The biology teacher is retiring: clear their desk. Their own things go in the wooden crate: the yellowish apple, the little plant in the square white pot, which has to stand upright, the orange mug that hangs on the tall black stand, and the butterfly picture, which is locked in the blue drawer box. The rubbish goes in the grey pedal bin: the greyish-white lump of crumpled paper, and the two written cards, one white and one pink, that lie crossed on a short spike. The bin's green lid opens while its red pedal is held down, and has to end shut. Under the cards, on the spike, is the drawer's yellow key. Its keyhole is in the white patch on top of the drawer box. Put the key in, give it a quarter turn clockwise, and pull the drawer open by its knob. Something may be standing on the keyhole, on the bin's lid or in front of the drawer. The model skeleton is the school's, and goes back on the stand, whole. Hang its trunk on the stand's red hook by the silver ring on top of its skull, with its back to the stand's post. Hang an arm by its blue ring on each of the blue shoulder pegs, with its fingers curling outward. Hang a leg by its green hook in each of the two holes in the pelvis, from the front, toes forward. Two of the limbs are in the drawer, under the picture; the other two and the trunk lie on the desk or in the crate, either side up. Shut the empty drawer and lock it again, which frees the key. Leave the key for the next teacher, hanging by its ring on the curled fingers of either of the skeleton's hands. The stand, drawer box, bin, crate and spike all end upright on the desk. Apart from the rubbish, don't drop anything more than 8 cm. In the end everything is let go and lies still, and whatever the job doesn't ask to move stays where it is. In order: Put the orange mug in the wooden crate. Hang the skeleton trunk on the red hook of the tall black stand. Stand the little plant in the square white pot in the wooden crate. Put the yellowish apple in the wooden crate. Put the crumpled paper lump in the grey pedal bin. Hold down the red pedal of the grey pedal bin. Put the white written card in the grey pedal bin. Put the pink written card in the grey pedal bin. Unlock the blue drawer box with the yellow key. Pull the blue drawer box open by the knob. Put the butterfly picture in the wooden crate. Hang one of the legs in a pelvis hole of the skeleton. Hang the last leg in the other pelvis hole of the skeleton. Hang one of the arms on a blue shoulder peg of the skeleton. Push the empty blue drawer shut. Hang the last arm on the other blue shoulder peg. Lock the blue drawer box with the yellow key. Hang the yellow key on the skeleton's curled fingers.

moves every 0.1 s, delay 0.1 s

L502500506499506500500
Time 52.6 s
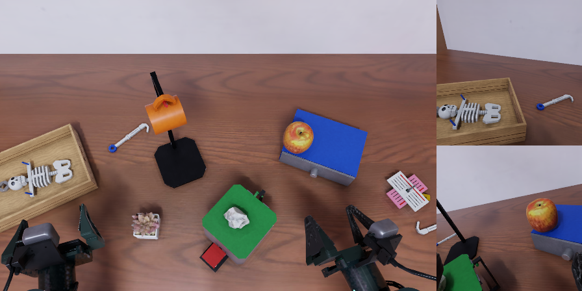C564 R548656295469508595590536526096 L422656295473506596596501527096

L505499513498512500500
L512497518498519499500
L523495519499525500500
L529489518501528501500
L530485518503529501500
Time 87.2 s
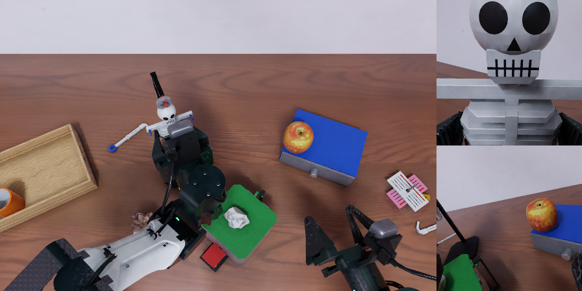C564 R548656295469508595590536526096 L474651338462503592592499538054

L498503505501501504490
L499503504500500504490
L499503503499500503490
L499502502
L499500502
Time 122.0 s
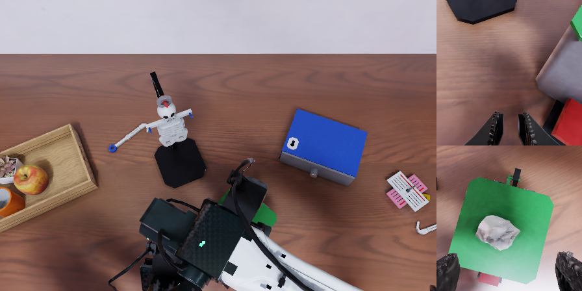C564 R506659292524588542588499452072 L484687282528559576595495469003

R497515507500503501500 L540500480504534507495
R502513505 L525500486502523506500
R505511502499502498500 L514501490501515505500
R505508502 L508499494500509503500
R505507501 L507498496500506501500
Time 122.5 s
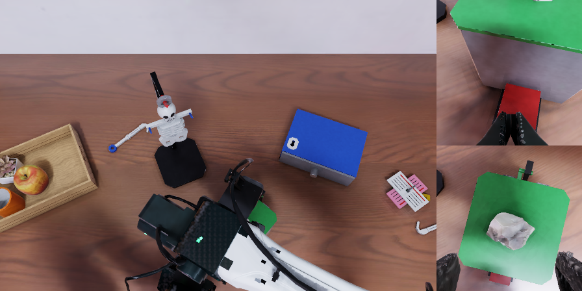C564 R504662293522588542587501451072 L490688279539559570587501451000

R505506501500501497500 L506497496500505500500
R505506501500501497500 L506497497500505499500
R504504502 L505496498500504499500
R503503502 L504496499
R502502502 L502496500
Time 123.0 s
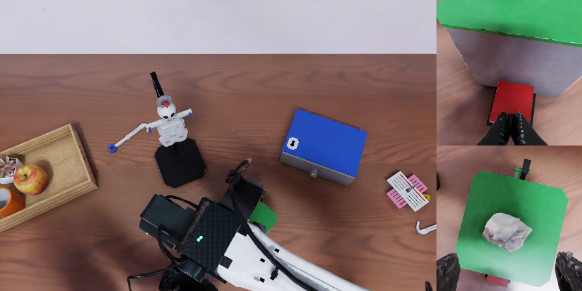C564 R505663293524588541587500450072 L491688278542560568584502447000

L501496501
L500497501
hold
hold
hold
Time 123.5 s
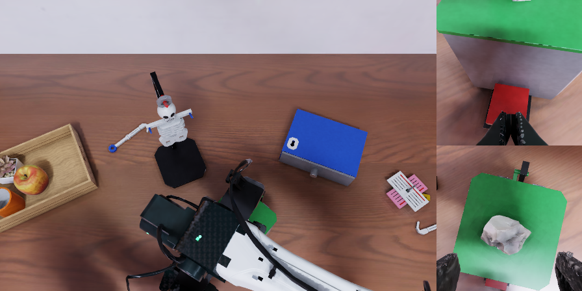C564 R505663293525588541587499450072 L492687278543559568584501446000

hold
R503507501499501499500
R506514502
R507519505
R505521506
R503519506
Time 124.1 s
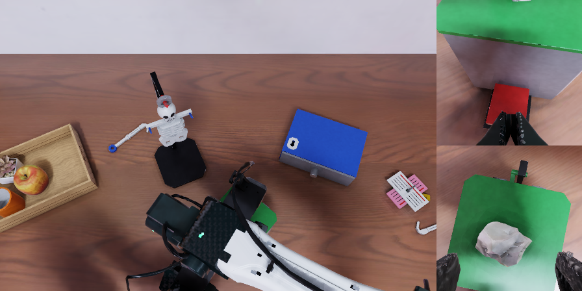C564 R507669295525588541585500447072 L492687277543559568584501446000

R503519506
R502515505498498499500
R501513504499497499500
R500509502499497500500
R500507501499497499500
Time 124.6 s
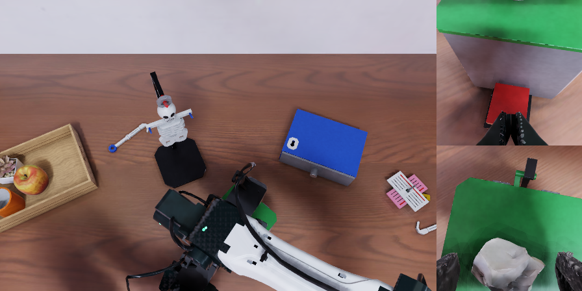C564 R508675298525587542585501447072 L492687277543559568584501446000

R500503500499497499500
R499501499499497499500
hold
hold
hold
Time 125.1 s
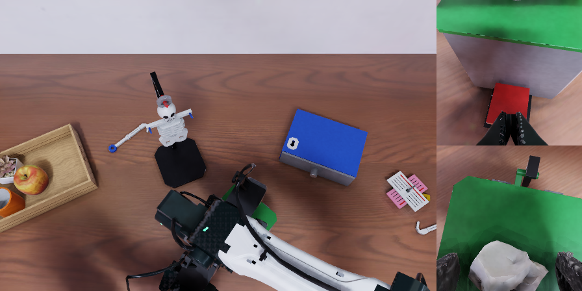C564 R508676298525587542585500448072 L492687277543559568584501446000

hold
R499500499499499500460
R499500499499499500460
R499500499499500500465
R499500499499500501474
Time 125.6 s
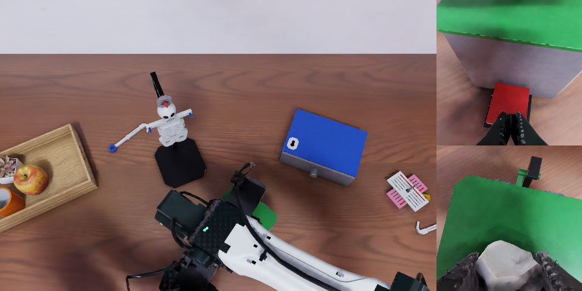C564 R508676298525587542586499449042 L492687277543559568584501446000

R499500500499500501474
R499500500499500501474
R496485503502501503490
R493470506504502505490
R492462507505502506490
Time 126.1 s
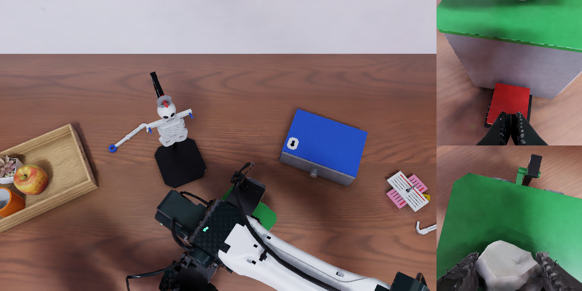C564 R507673298525588541586499449042 L492687278543559568584501446000

R492460507505501506490
R499471502503501503490
R502478500501501501490
R502483500
R498485503503501504490
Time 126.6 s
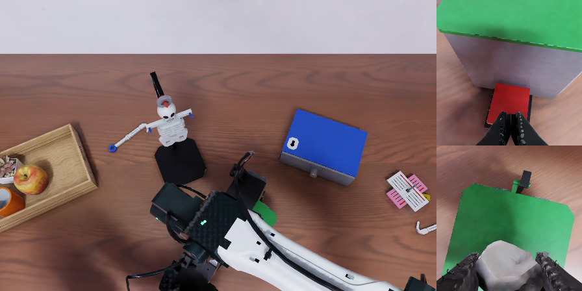C564 R508668297528588539586495449042 L492687278543559568584501446000

R497486504504501504490
R497486504504501504490
R497487503504501504490
R497486504504501504490
R497487503503501504490
R498490502503501503490
R500495501
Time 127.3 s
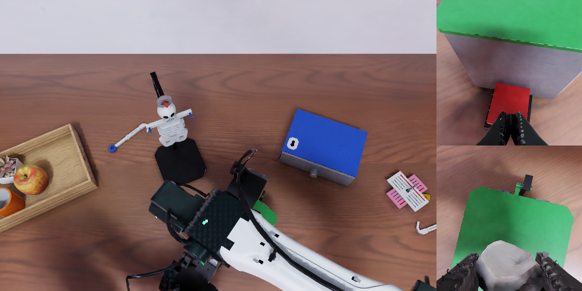C564 R507665298525588541586500449042 L492687278543559568584501446000

hold
hold
hold
R486494494500499500490 L501500499
R471488487500498500490 L501500498
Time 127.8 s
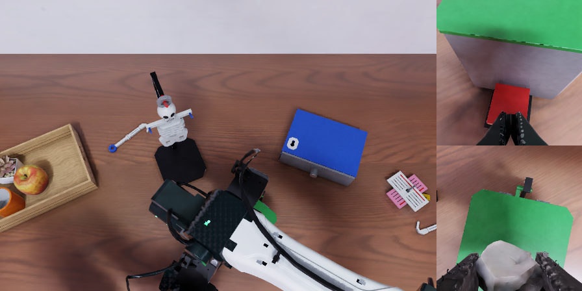C564 R506662297525588542586500449042 L492687278543559568584501446000

R460484483
R459488480
R469492481 L501501498
R475492484500503500490 L502501498
R484499490499503500490
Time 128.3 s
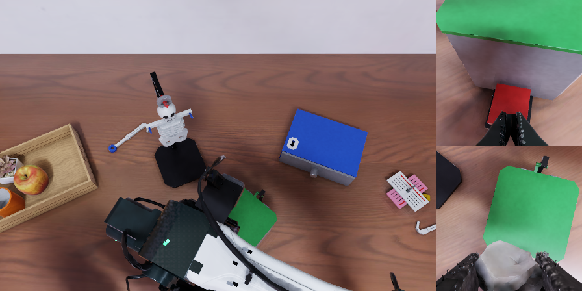C564 R494653290523587543587502450042 L492687277543559569585501447000

R489506495
R494511497
R495512497498500497490
R495512497498499497490
R495511497498499497490
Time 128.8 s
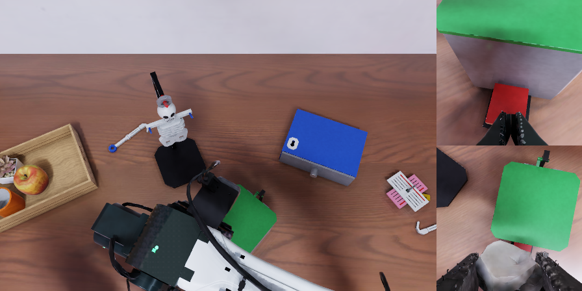C564 R493653289523587543585503448042 L492687277542559568584501446000

R496509497498499497490
R498506498
R499502499
hold
hold
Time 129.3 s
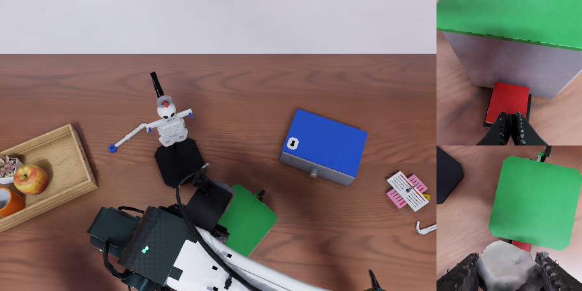C564 R492655289525587542586500448042 L492687277542560568584501446000

L499509505499500501500
L498519509499499503500
L497526509498499504500
L496530507498501505500
L495527503498502504500
L491527499498503505500
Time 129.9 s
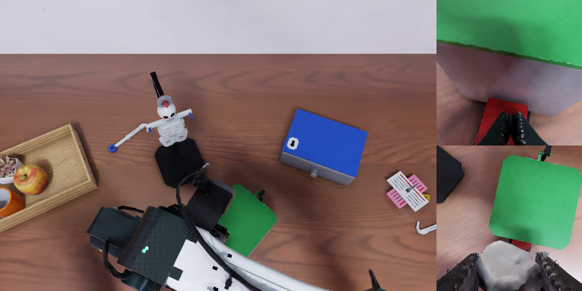C564 R492655289525588541586500448042 L496692282543557570586499448000

L489524497498503505500
L489521497498502505500
L489518496498502505500
L489516496498502504500
L488516496498502505500
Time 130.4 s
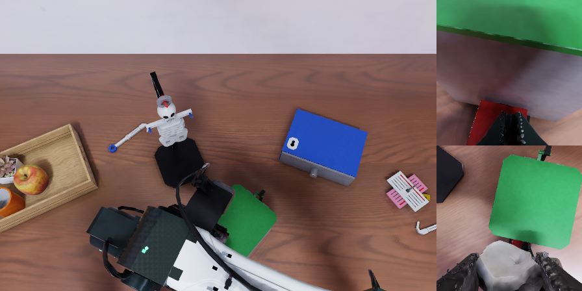C564 R492655289525588541586500448042 L497694282545555570585497448000

L486516495498502506500
L486516495497502507500
L485516495497502507500
L485516495497502507500
L485515495497501507500
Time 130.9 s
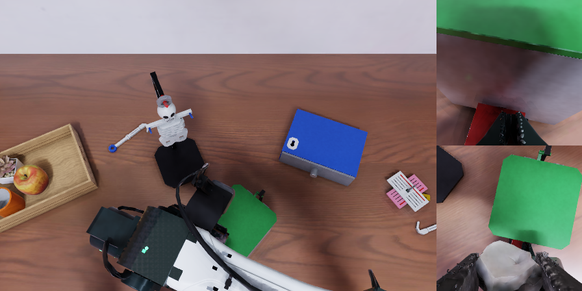C564 R492655289525588541586500448042 L497695282546555570585497447000

L487514495497501506500
L491510496498501504500
L497504498
hold
hold
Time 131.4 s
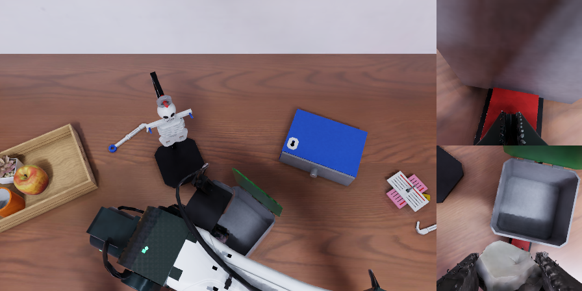C564 R492655289525588541586500448042 L494698281543558569584501446000

R516508508503502498490
R532515516505504496490
R546526520508504492490
R552526525511504491490
R543519523512502492490
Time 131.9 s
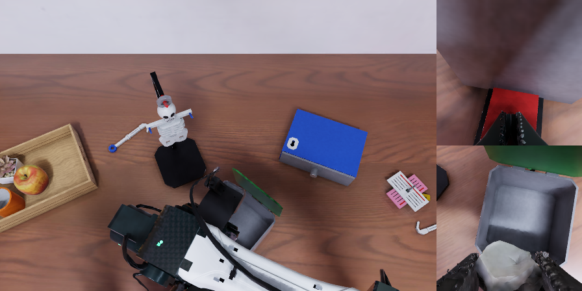C564 R502666294531584545583499445042 L494698281543558569584501446000

R533512520511500494490
R522502514508500496490
R517495508506500497490
R513493505504500498490
R511494503504500499490
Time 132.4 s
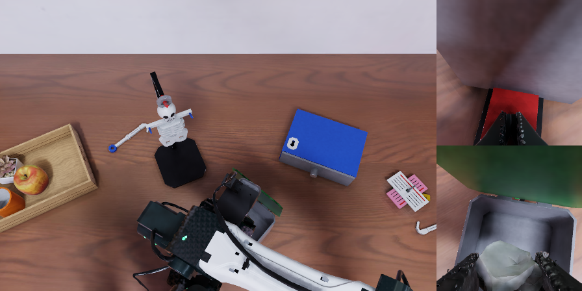C564 R506669298534580550584498445041 L494698281543558569584501446000

R511494502503501500490
R511494502503501500490
R508495502
R505498502
R502500501
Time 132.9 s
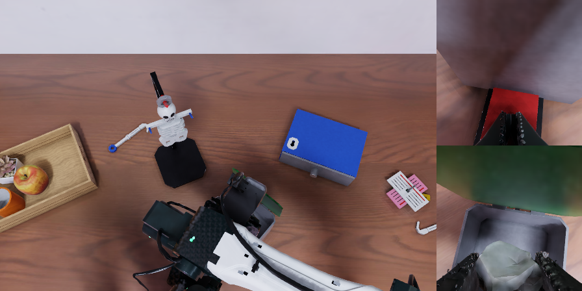C564 R509668298535578552583500445041 L494698281543558569584501446000

hold
hold
hold
R500500500500500500519
R500500500500500500519
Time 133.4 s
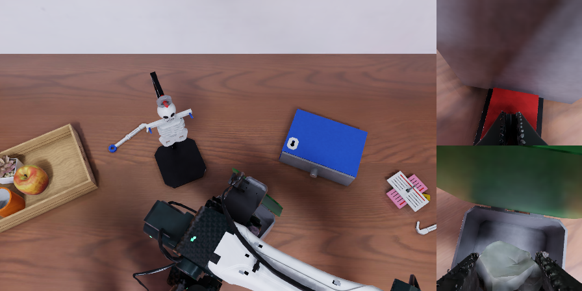C564 R509668299535578552583500445051 L494698281543558569584501446000

R500500500500500500515
hold
hold
hold
R508496490498497500500
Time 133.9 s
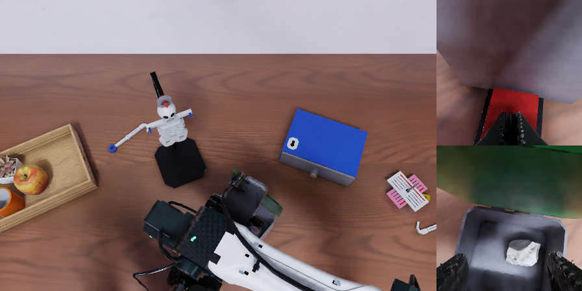C564 R509668299535578552583500445059 L494698281543558569584501446000

R517492480497494500500
R529486470495490501500
R537486464493488501500
R546490464491484500500
R552495466489481499500
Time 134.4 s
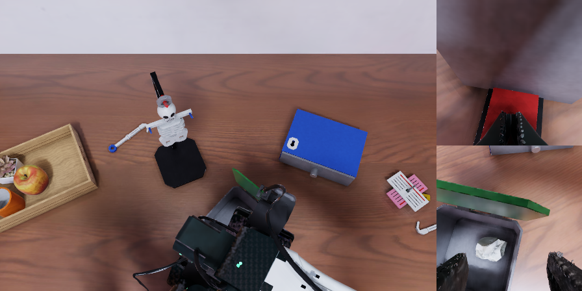C564 R523662289528580554588501453059 L494698281543558569584501446000

R545500477489482498500
R536504487490483498500
R528508492490483497500
R526508493490482497500
R526508498490482497500
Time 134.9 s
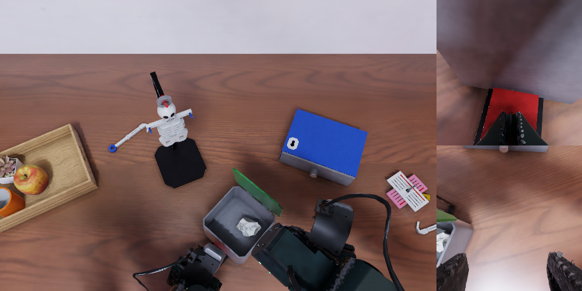C564 R543661283520583551594499466059 L494698281543558569584501446000

R526510502490481497500
R526512504489480497500
R525513504488478497500
R522512507488477499500
R520512509489476500500
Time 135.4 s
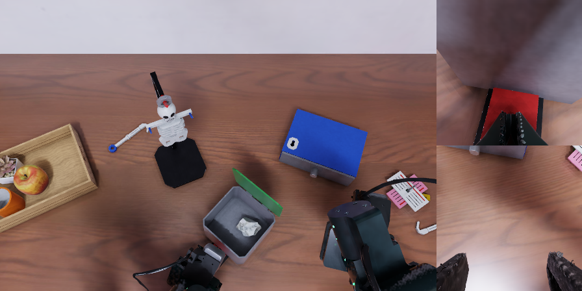C564 R560663286518587546597493475059 L494698281543558569584501446000

R519509513491475501500
R518506516492475502500
R528509526491472503500
R539508538492469504500
R544506550494466505500
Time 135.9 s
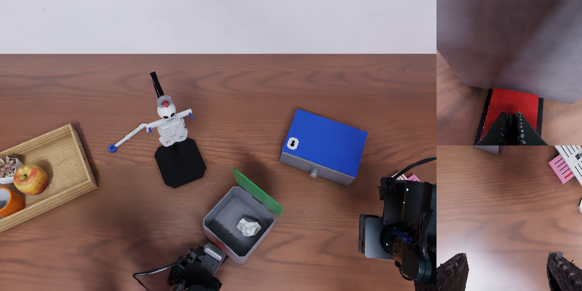C564 R579668292512593535599490492059 L494698281543558569584501446000

R543508555495463505500
R542506559498463505500
R544506561498465504500
R539507555498468504500
R534507550499472504500
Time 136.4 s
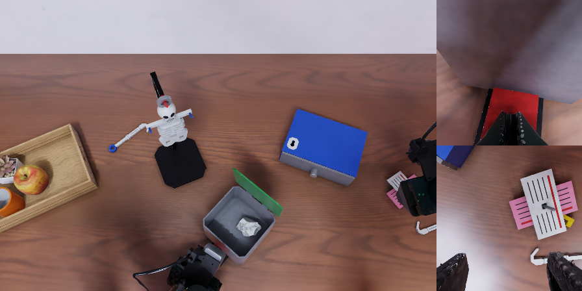C564 R601673312498597523596496528059 L494698281543558569584501446000

R520509537500478504500
R509511528501482504500
R496515521501487505500
R490517520502491505500
R488517519502494505500
